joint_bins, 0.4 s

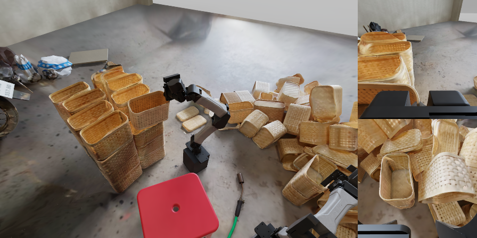R joints 1 72 71 -42 0 -1, 331 -327 417, 73 1 -69, 2 -100 1, 74. L joints 143 61 96 -58 48 21, -110 559 613, -5 96 -26, 100 3 -7, 3. Camera -490 -203 1273, 37 59 -72, 85 -53 0

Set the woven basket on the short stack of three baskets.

128 128 128 128 128 128 255 129 131 125 132 129 129 0
